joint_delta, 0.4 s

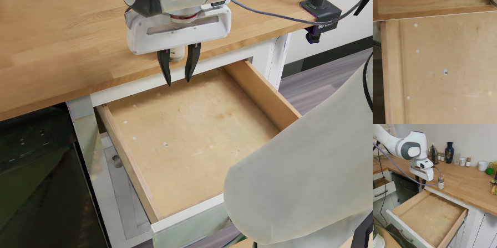R joints -2 -20 1 -152 3 134 47, 396 7 74, 0 5 -100, -6 -100 -5, 34. Camera -171 270 595, 61 -30 -73, -45 -89 0

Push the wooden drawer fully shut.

R435418387369511531377466
